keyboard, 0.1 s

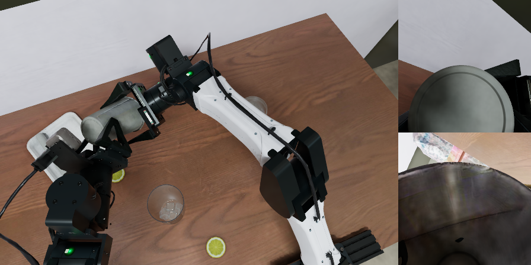R -182 522 254, -86 31 -41, 51 46 -73, 91. L -201 483 217, -10 17 98, 80 -57 18, 66. Camera 760, 0 91 40, 100 0 0

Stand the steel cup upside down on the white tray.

R> d6 r2 w2 L> a2 f3 s2 x6
